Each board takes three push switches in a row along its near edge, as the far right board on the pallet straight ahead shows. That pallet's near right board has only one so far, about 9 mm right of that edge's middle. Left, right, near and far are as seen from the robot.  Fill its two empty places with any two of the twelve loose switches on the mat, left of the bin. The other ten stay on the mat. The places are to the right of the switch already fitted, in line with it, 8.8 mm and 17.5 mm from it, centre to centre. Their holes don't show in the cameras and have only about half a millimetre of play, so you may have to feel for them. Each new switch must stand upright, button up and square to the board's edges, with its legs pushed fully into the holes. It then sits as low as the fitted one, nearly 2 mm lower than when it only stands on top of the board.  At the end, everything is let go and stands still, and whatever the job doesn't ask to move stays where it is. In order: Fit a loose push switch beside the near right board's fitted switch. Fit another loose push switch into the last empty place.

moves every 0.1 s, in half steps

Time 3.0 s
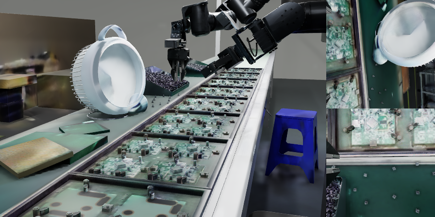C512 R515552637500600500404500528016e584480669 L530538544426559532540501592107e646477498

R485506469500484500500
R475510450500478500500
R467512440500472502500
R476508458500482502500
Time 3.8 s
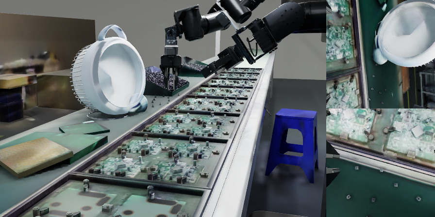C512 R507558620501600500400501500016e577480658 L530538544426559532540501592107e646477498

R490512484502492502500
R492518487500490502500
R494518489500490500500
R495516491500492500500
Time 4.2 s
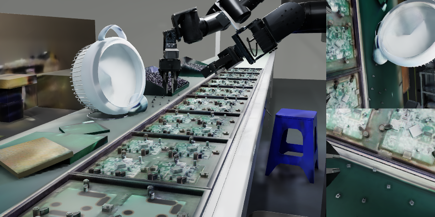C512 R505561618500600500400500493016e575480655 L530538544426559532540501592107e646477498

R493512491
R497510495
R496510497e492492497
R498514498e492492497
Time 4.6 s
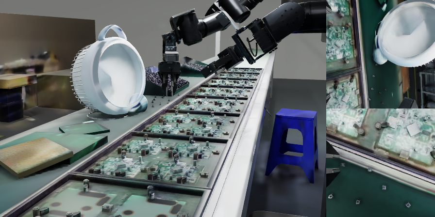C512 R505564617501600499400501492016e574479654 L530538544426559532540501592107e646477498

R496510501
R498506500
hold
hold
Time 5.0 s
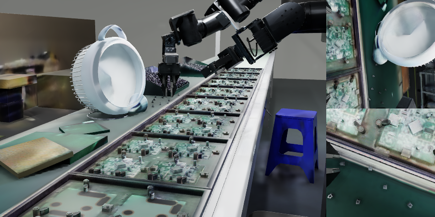C512 R505565617500600500400500492016e574479653 L530538544426559532540501592107e646477498

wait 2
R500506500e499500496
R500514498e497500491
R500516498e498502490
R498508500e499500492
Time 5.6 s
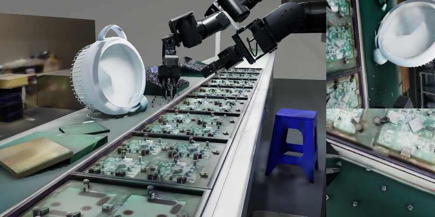C512 R504567616500600500400500492016e573479652 L530538544426559532540501592107e646477498

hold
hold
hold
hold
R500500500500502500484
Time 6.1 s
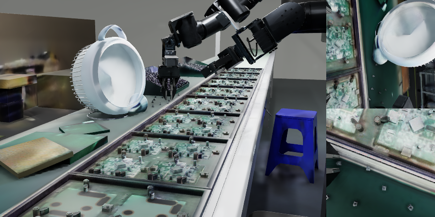C512 R504567616500600500400500492012e573479652 L530538544426559532540501592107e646477498

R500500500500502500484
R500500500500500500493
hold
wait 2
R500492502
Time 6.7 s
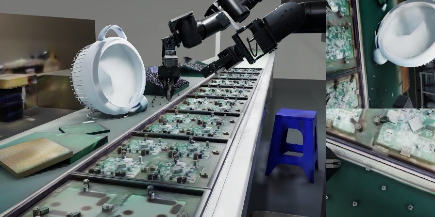C512 R505567616500600500400500492001e573479652 L530538544426559532540501592107e646477498

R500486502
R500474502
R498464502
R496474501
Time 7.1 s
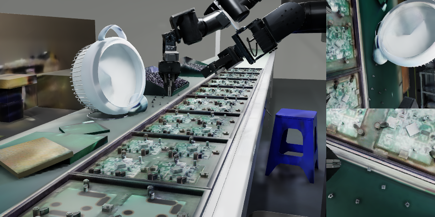C512 R505563616501600500400500492001e573478654 L530538544426559532540501592107e646477498

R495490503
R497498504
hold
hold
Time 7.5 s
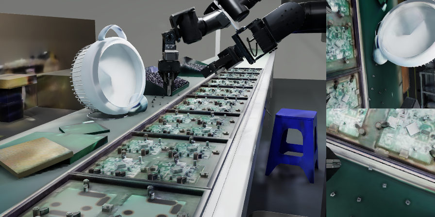C512 R505562616500600500400500492002e574478655 L530538544426559532540501592107e646477498

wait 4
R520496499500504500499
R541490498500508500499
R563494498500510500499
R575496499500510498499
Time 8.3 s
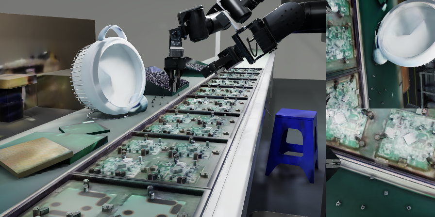C512 R512559616499600500400499499002e578480659 L530538544426559532540501592107e646477498

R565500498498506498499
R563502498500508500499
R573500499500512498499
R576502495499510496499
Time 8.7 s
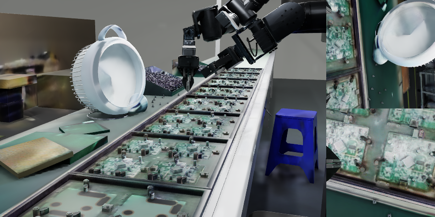C512 R525558616500600500400500507002e584483665 L530538544426559532540501592107e646477498

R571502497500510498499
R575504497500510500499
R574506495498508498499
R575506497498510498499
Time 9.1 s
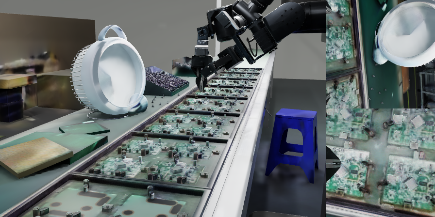C512 R538558616499600500401499514002e591486668 L530538544426559532540501592107e646477498

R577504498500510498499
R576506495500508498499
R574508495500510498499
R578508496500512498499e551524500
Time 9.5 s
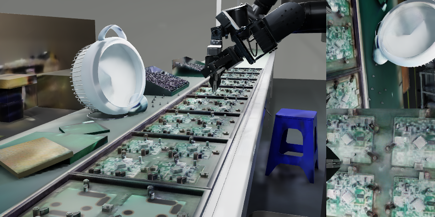C512 R551558616499600501403499522002e597488670 L530538544426559532540501592107e646477498

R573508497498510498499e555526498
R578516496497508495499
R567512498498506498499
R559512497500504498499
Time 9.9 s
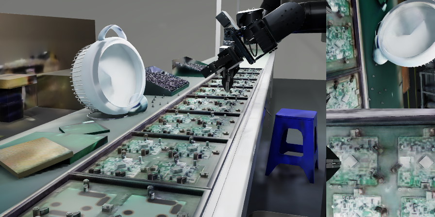C512 R564559616499600500404499527002e607492670 L530538544426559532540501592107e646477498

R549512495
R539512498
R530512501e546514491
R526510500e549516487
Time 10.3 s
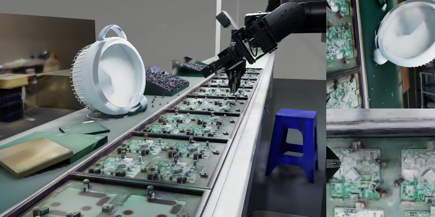C512 R569560615499600500404499528002e614495668 L530538544426559532540501592107e646477498

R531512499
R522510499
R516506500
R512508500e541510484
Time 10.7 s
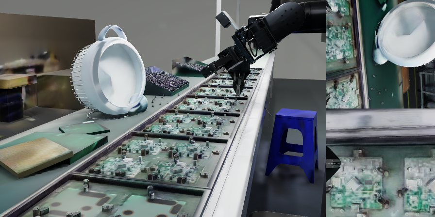C512 R572562616499600500404499528002e619496667 L530538544426559532540501592107e646477498

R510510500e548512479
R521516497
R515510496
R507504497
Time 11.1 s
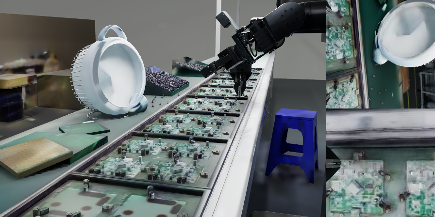C512 R574564616500600500404500528002e625497665 L530538544426559532540501592107e646477498

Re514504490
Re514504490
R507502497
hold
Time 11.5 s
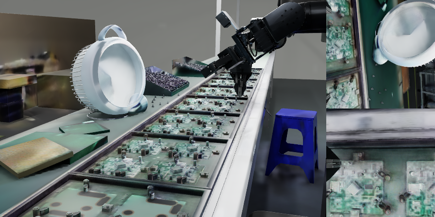C512 R575564615500600500404500528002e626498665 L530538544426559532540501592107e646477498

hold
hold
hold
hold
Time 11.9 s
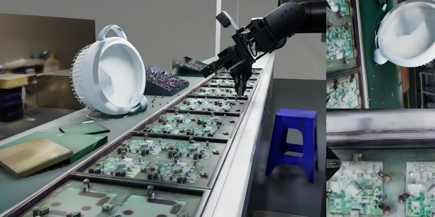C512 R575564615500600500404500528002e627498664 L530538544426559532540501592107e646477498

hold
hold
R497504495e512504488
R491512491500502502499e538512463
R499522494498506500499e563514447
